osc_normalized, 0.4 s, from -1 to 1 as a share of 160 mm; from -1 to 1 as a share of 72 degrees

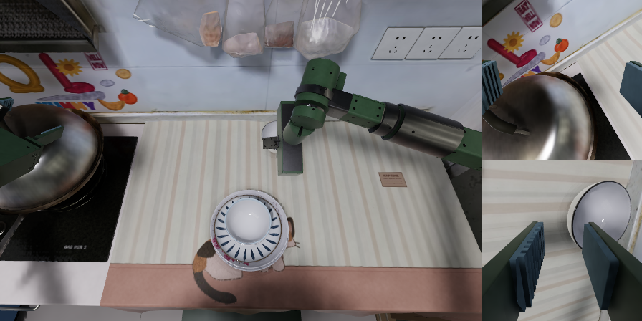R 539 -108 145, 37 1 -93, 93 1 37, 28. L 456 365 372, 79 -3 -61, -34 -85 -41, 86. Camera 183 -15 718, 49 2 -87, 2 -100 -1

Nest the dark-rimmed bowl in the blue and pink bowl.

[0.200, -0.059, -0.193, -0.002, 0.016, -0.075, 0.32, 0.000, 0.000, 0.000, 0.000, 0.000, 0.000, -1.00]
